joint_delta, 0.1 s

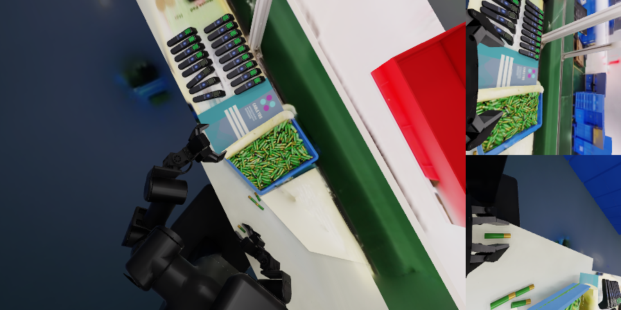R joints 29 -30 40 -127 32 32 45, 119 14 18, 4 67 -74, 100 -7 0, 37. L joints 23 9 24 -152 -14 69 -51, 359 330 237, 79 -21 -57, -27 -96 -2, 107. Camera 305 219 1215, 4 3 -100, 64 -77 0

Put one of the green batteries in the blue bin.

R497503500513497491494499
